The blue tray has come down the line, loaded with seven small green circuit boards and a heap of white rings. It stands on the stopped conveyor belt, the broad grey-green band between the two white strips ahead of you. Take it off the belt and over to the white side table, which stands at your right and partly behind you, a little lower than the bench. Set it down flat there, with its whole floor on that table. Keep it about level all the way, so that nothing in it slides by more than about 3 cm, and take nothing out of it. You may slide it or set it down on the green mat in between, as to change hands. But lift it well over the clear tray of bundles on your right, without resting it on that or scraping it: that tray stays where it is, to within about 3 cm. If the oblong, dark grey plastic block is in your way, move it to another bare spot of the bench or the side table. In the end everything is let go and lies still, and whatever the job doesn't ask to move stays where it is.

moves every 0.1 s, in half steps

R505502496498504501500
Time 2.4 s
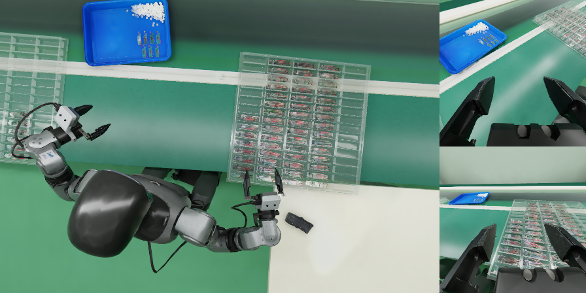C588 R530669237491523597600505508080e497679178 L404676277559558556572493431080e381673220

R508504493499510503500
R520508485496522506500
R531510478492532509500e485490480
R544516467489544512500e482490478
R547518462488552514500
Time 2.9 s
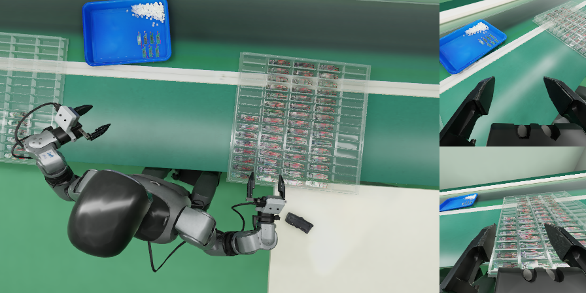C588 R534671233506527596599511491080e494678176 L404676277559558556572493431080e381673220

R552520458488558514500
R550526452485562518500
R549530449487562517500
R546532447485562518500
R543536444485562518500
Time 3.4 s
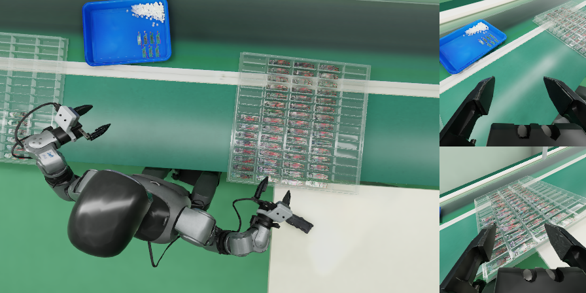C588 R546677224545540580580521444080e492681179 L404676277559558556572493431080e381673220

R542536442482564516500
R539540439482564516500
R536542436483564518500e500494487
R530542442485560519500e499492484
R520538451490556520500
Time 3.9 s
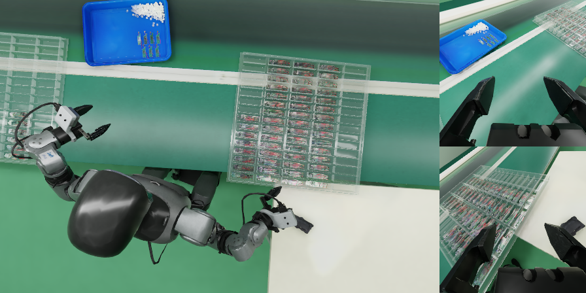C588 R555687211570556544541519411080e493682182 L404676277559558556572493431080e381673220

R522538451491558518500
R522542445489560518500
R517548442487558519500
R515550436485560519500e499506517
R513550437485560518500e497504509
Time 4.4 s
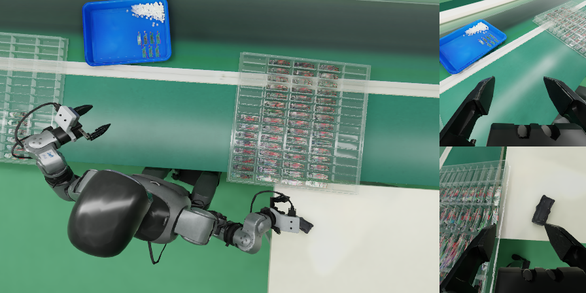C588 R560697199573568506495513401080e495685189 L404676277559558556572493431080e381673220

R513552443487558517500
R509546449486552515500
R507538456487544513500
R504526467490530509500e506500504
R501518477494520506500e504498499
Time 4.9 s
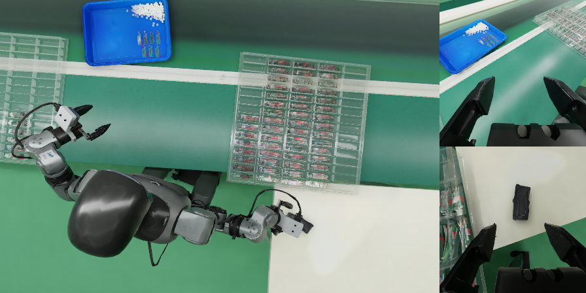C588 R561706190562575477462503408080e495686193 L404676277559558556572493431080e381673220

R501506491496508501500
R503498495
R504496499
R502496499
hold
R502496499
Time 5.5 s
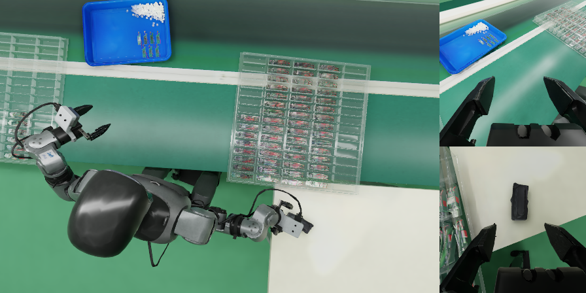C588 R561707189561576475460503409080e496686193 L404676277559558556572493431080e381673220

R503496501
R502496499
R502496499
hold
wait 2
R505502496
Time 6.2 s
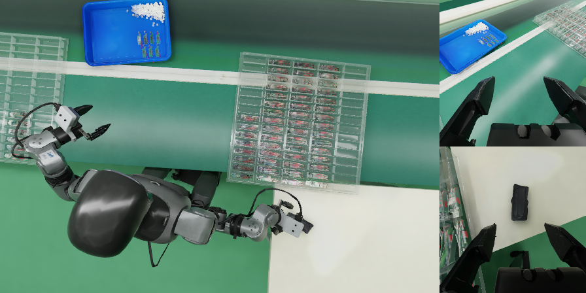C588 R561706189561575475460502408080e496686193 L404676277559558556572493431080e381673220

R511508494499500496500
R527520485495504491500
R538532479493506485500
R544540473490506482500
R549542469489506480500
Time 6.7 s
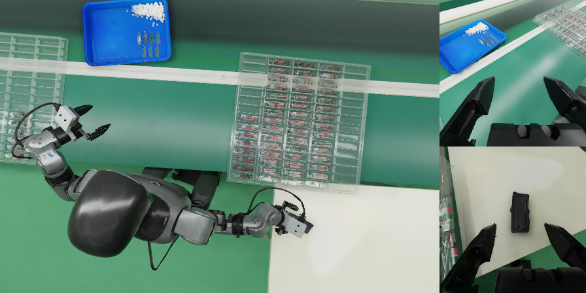C588 R569711186567568471458503409080e495685190 L404676277559558556572493431080e381673220

R542538474491504486500
R536532476493504490500
R531530479496502495500
R529532480
R525528486
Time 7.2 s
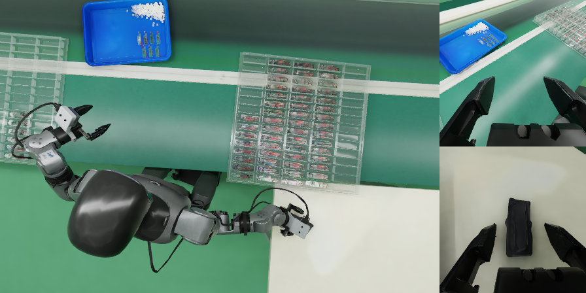C588 R575718181570563467457501410080e498684190 L404676277559558556572493431080e381673220

R518524490
R508514493500502500460
R505506496500502500460
R502500499499500498462
R501500497500500500480
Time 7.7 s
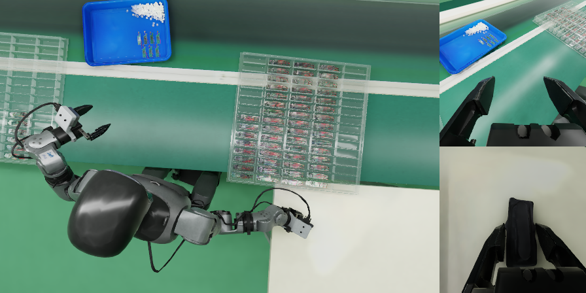C588 R578721180570563467456501410049e501684190 L404676277559558556572493431080e381673220

R501500497500500500480
R499500498500502500480
R501492497
R501484496
R501466497
R504448501
R503452503
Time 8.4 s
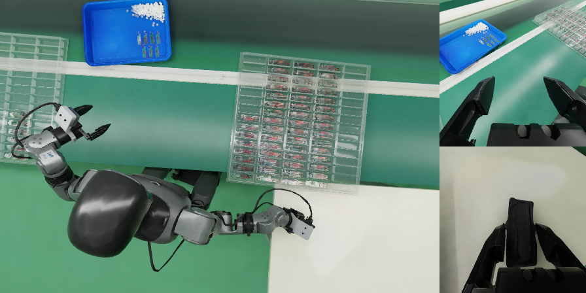C588 R578717180570564467456501410049e501683190 L404676277559558556572493431080e381673220

R503462501
R502478499
R504486499
R504492499
R504492499
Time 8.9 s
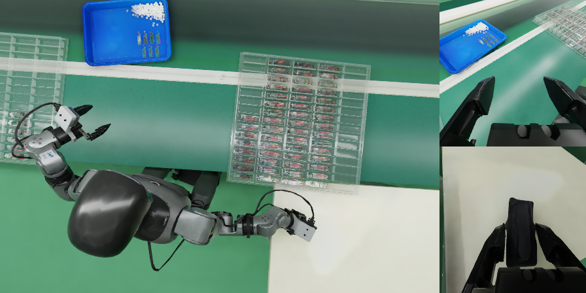C588 R578713181570564467456501410049e501683190 L404676277559558556572493431080e381673220

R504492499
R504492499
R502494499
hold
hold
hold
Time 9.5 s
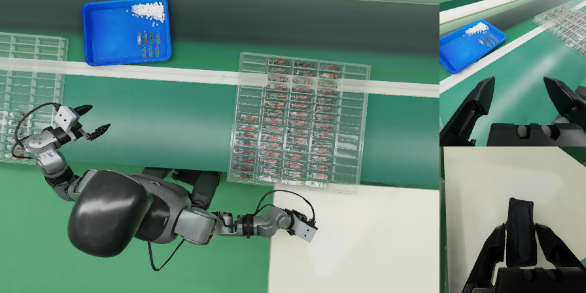C588 R578712181570563467456502410049e501683189 L404676277559558556572493431080e381673220

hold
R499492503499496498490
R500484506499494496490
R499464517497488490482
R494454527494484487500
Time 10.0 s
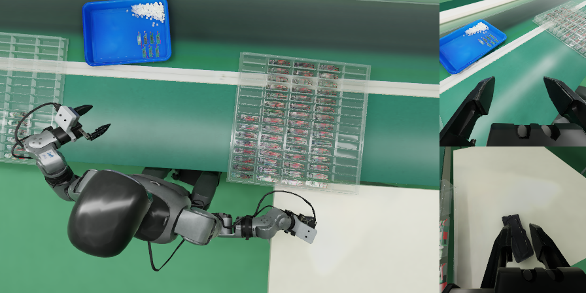C588 R579707181575559469460502408029e501683188 L404676277559558556572493431080e381673219

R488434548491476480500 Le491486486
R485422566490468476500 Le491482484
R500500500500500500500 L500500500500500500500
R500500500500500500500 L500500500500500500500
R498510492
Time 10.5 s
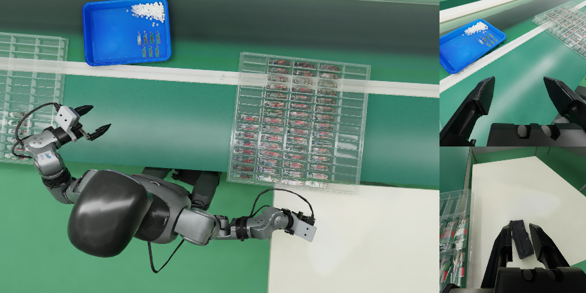C588 R578699185582551473468502405029e498683186 L404676277559558556572493431080e380671218

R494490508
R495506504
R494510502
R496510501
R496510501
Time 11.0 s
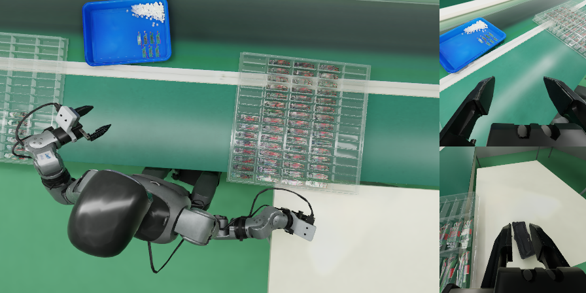C588 R578698186583550474469502405029e498683186 L404677277559558555572492431080e380671217

R496508501
R498506501
R497504499
hold
hold
hold
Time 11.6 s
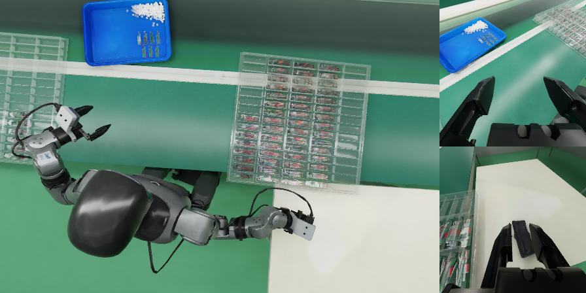C588 R577698186583550474469502405029e497683186 L404677277559559556572492431080e380671217

R501508497501498502540
R501514497501494504540
R504530492501486510537
R506542492502480512519
R508556493503474516507
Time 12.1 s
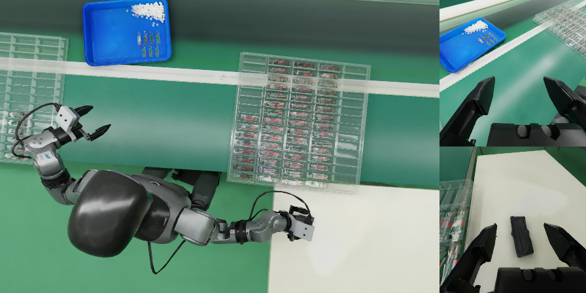C588 R577704185581555480476500403078e497682184 L404677277559559556572492431080e380671217

R508560493506472517500
R508552493504476513500
R506544494504482511500
R509536495502490506500
R511530494
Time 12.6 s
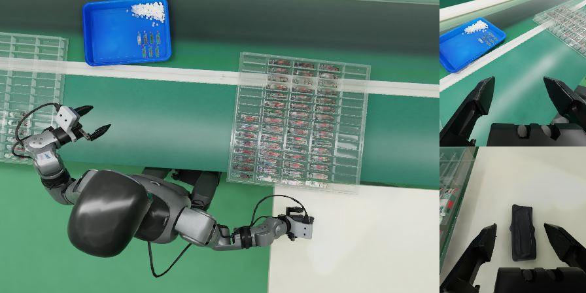C588 R578716184577564495492502400079e499679180 L404677277559559556572492431080e380671217

R511530494
R512528498
R513524496
R511520496
R510508497499500496460
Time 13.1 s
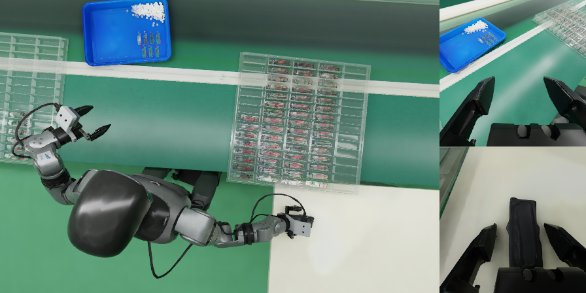C588 R580723184577564495492502400079e501680181 L404677277559559556572492431080e380671217

R506502500499500498460
R503500503500500500460
R501500504503500501475
R501500502503500501475
R501500504503500501475
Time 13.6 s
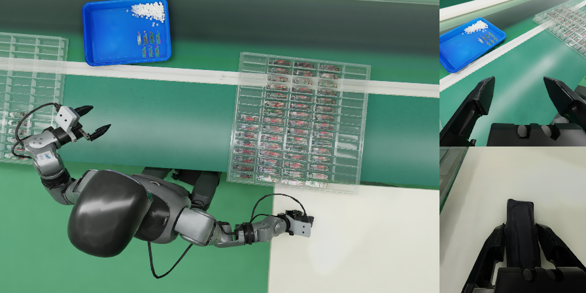C588 R580723183577563494492501400050e501680182 L404677277559559556572492431080e380671217

R501492502
R501484502
R501466504
R504448499
R507446496
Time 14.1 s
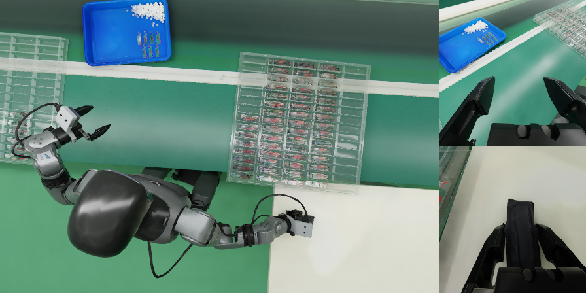C588 R579719184576565496493502400050e501679180 L404677277559559556572492431080e380671217

R508454498
R507470496
R506480494
R508484493498502494490
R508484493498502494490
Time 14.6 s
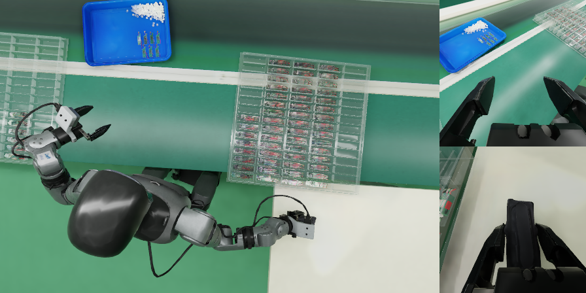C588 R579716184576565496493502400050e501679180 L404677277559559556572492431080e380671217

R508486493498502494490
R507486496
R507488496
R505490496
R501496496
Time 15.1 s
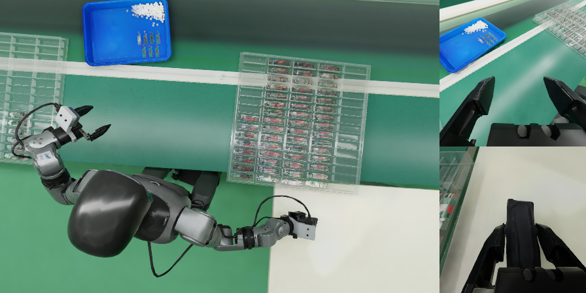C588 R580714184577564495492502400050e501678179 L404677277559559556572492431080e380671217

hold
hold
hold
hold
R499494504501498497490
R500484506501496496490
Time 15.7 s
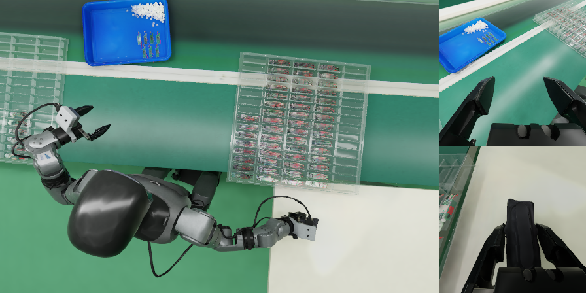C588 R581714184577563495492502400050e501678179 L404677277559559556572492431080e380671217

R499462517501490489490
R495446525501486485490
R491426543501480477490 Le495488491
R487412559503476470490 Le494488489
R473424593503466478490
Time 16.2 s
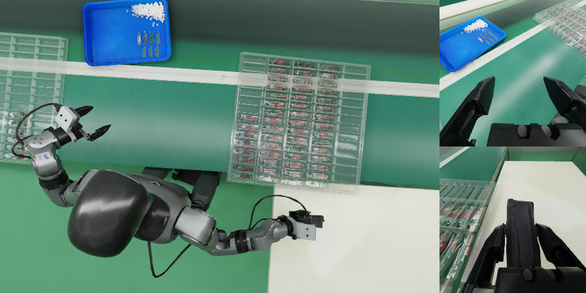C588 R579698191587549506506502400050e497678176 L404677277559559555572492431080e379669216

R460446618503456489490
R448476637502450499490
R439496642501450502490
R433506644501450502490
R428508643501450502490
